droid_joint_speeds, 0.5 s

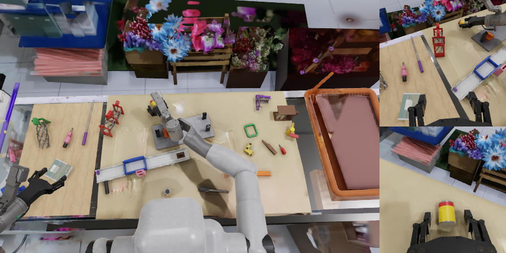R joints 62 6 -76 -62 74 24 -28, 648 117 22, 77 41 -50, 48 -88 2, 55. L joints 73 44 -109 -122 -59 58 -64, 256 430 257, 75 -31 -59, -37 -93 2, 72. Camera 41 -40 1125, 40 -1 -92, -3 -100 -1

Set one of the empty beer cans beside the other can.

[0.01, -0.05, -0.01, 0.09, -0.01, -0.02, 0.04, 0.25, 0.00, 0.00, 0.00, 0.00, 0.00, 0.00, 0.00, 0.00]
